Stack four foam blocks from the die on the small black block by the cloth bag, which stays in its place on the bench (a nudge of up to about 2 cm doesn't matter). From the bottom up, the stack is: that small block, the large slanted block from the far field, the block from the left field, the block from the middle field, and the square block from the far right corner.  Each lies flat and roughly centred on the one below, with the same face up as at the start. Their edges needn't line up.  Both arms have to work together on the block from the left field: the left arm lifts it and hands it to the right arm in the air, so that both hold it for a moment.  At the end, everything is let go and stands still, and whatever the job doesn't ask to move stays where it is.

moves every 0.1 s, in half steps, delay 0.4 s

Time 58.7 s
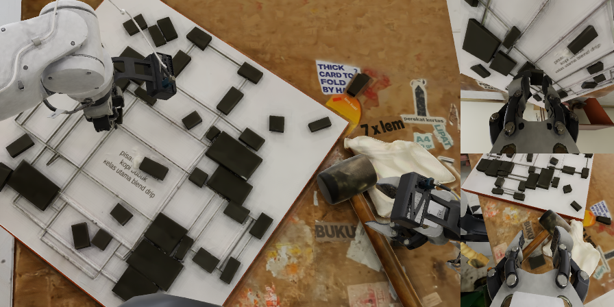C574 R554719291423557530536499593056e598620225 L452727330499600499519500402021e392643286

R451502511504522511500e515524487 L573492492502486499490
R452502513506524511500 L573494492500486500490
R451502509505522509500 L575492491500486500490
R451506509505522509500 L575492491499484498490e562486518
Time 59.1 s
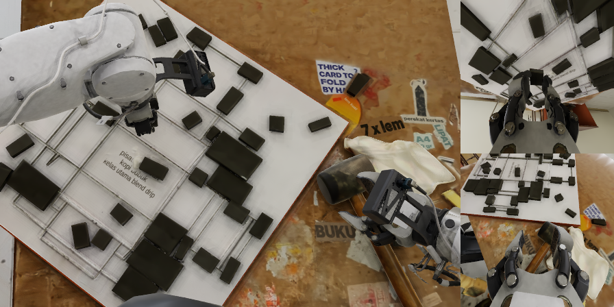C574 R545719294426550545551499586056e599621223 L467725327500600499529499404021e402643291

R451506509505522509500 L575492491499484498490e564480516
R448508508505520509500 L570492497503486501490
R444506516505520509500e495550512 L573494492503486501490
R440508523505522509500e490558516 L573494485500486500490
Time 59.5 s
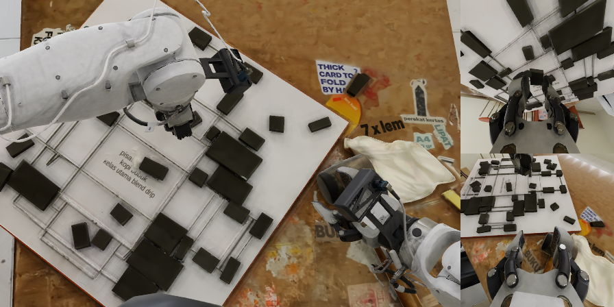C574 R536719298433543560566498575056e600625222 L482724325500600499540499408021e413644294

R443508524505520509500 L571492486499488498490
R459506511504510507500 L544494492500492500490e542480501
R469504516 L529496487e530474503
R477504528 L522496489503496501490
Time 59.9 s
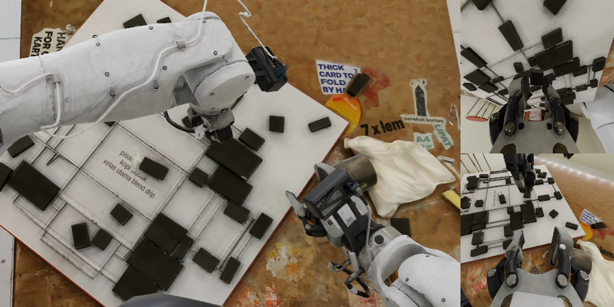C574 R527720302442537573578498563056e599632225 L496723323499600499550500413021e425642297

R478500530500502500500 L526498481
R483500524 L522500483
R485502519 L520500485
R490502516 L517500488e517480501
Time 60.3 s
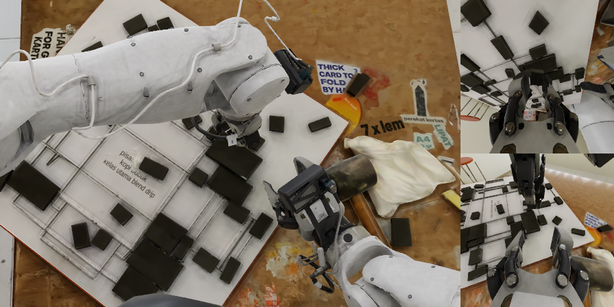C574 R519721306446533577582500557056e596639228 L505722320500600499554499416021e434640297

R492502513e496514501 L513500489500498500490e515474502
R491502511501502502500e498514501 L508496498
R493502511 L510498497
R493502511 L511500494
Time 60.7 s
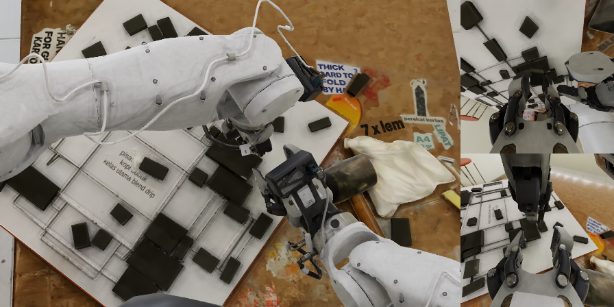C574 R516720311447533578582500557056e593641231 L509722317500600498555499416021e437639297

R495500510 L509500495502498499490
R498500507 L505500496e506486500
L503500497e504486501
hold
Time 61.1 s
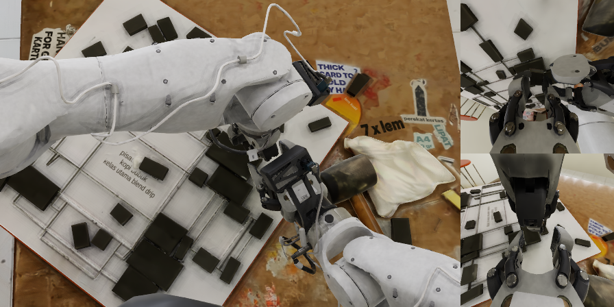C574 R514721313447532578583500556056e593642232 L511722315499600499555499417021e439636297

hold
hold
hold
hold
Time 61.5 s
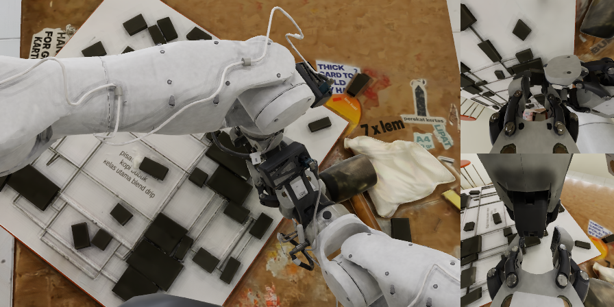C574 R514721314447532578583500556056e592643233 L512722315500600500556500417021e440635297

hold
R497500503
R492500509
R494500506500500500467
R499500503500500500467
R502500499499500498478
R502500499499500498493
R502500499500500500493
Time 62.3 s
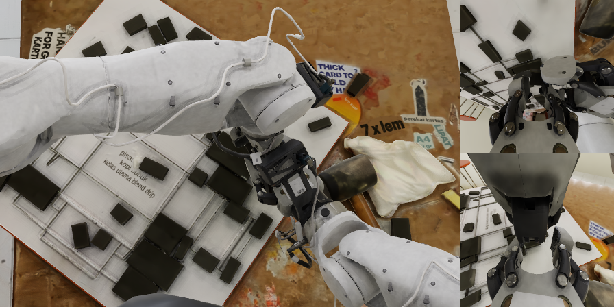C574 R513721315447532578583500556050e591643233 L512722315500600500556500417021e440635296

R502500499500502500493
hold
hold
hold
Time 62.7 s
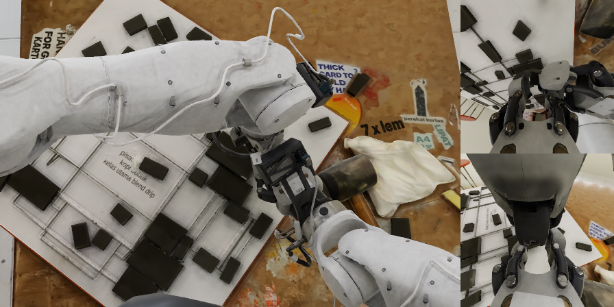C574 R513721315447533578583500556030e591643233 L512722315500600500556500417021e440635296

hold
L500500500500500500515
L500500500500500500514
L500478500500500500511
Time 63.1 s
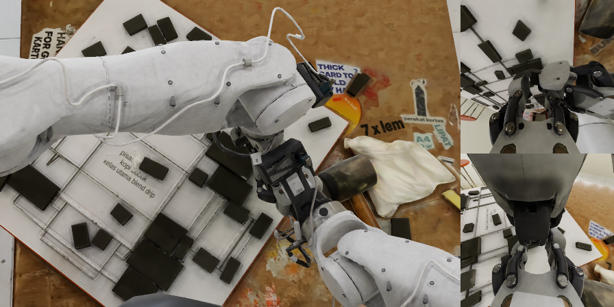C574 R513721315447533578583500556030e591643233 L512722315500600500556500417021e440635296

L500456500
R512502484 L495464510
R525502467 L490484520e494474502
R541498456497492497490 L478494530e490478501
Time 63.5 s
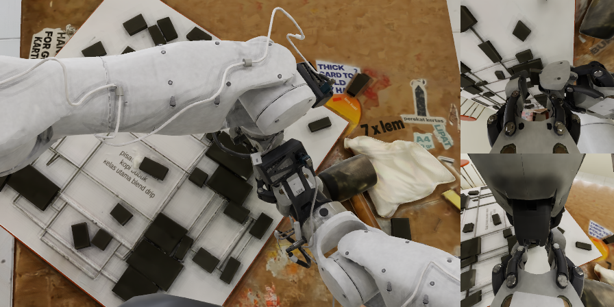C574 R513721315447533579583500556030e592643233 L512721315500600500556500417032e440634297

R552492458494488495490 L471494541
R563488461492488494490 L468494539501496497500
R540492475494492495490e530478463 L479496526
R542492480496490493490e526480462 L475496520501498497500
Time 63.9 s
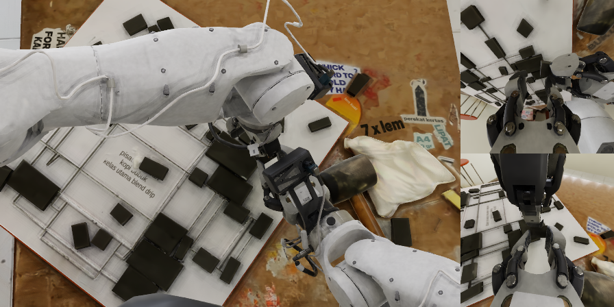C574 R516721311447534578583500556030e594641230 L511716316500600499556499417033e438630297

R550492474492484494490 L465494522503498497500
R569490474491484490490 L455494529505494494500e454482502
R552492486493490492490 L470494518503496495500e470482499
R550494484495490491490 L469494514503498497500
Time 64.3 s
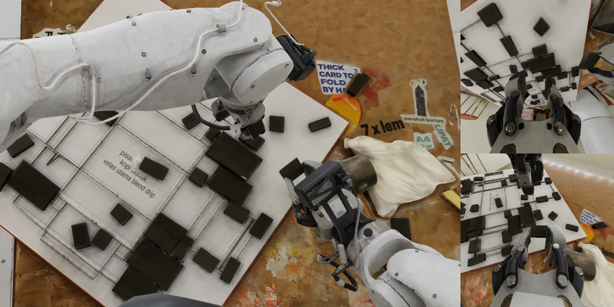C574 R526720304443539572578500562030e601635223 L505715323501600500557499418033e434629297

R555498474493484490490 L465494515505498494500
R572498475490484488490e518484459 L456494520505494494500
R550496486496490493490e515494468 L471496513
R550496486498492492490 L472496511503498497500
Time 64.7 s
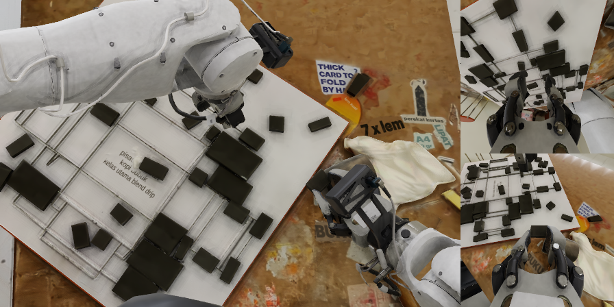C574 R537719299438547563571500570030e605629216 L498714327504600502559499419033e427626297

R555498474493484490490 L466494513505496494500
R574498475492484488490 L457492518505494494500
R552496486495490491490 L472494511
R550502484495490491490e507500481 L474496510503498497500
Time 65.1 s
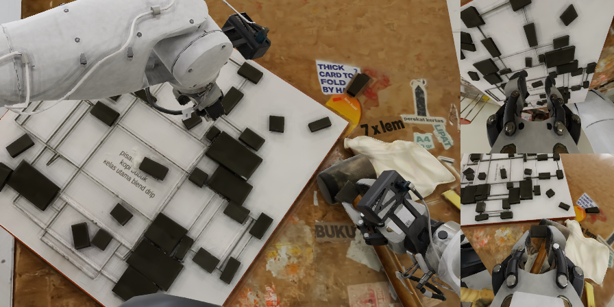C574 R548719294435554554564500577030e607626210 L491714330506600504561499421034e419625297

R555508474494484489490e507504481 L469496514505498494500
R570508476494486487490 L459494517505494494500
R543504484496490493490 L476496510
R533524492498494494490 L472494511503496497500
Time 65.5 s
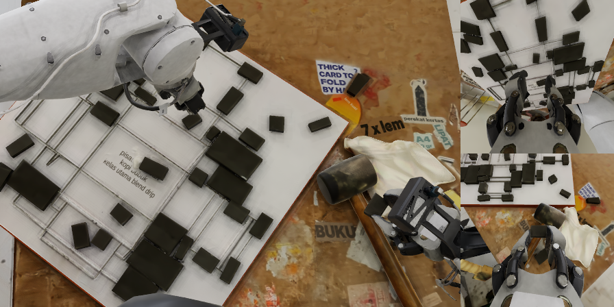C574 R559719289434561544556500583030e608623207 L484713332509599507563499423034e412624295

R529550485496492495490 L459492517505496494500
R522546485496492495490 L463494516503496497500e462510485
R508544493 L464496513505496496500e464512484
R498548501 L460494513504496492500
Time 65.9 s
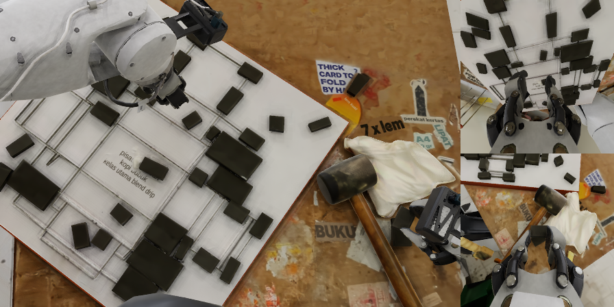C574 R569721285435567537549499587030e609624205 L478712334512599509566499425034e405624293

R497544497 L449494518505494494500
R497530497 L454492519506494494500
R497514499 L457492518506494494500
R496506499 L455494518505494494500
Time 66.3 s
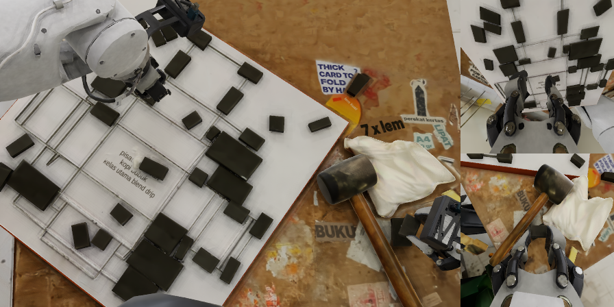C574 R573730283436569534546499589030e608628209 L470711337514598513568500426034e398625290

R496502501500500500514 L461494516505496496500
L461494516505496496500
R498500501498500501496 L466494513505496494500
R496500499498498501490 L464494513503494497500
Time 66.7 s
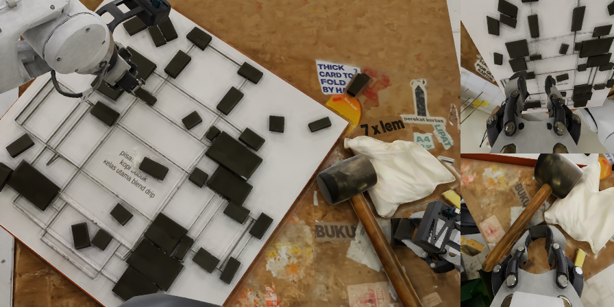C574 R573736282436569533545499589030e607631211 L460709341518597517571499429034e389625286

R497500499500498500508 L468494512503496497500
R497500499500500500514 L473494513503498497500e480512483
R498498501500500500510 L474496512503496497500e480514483
R500496500 L478498509503496497500
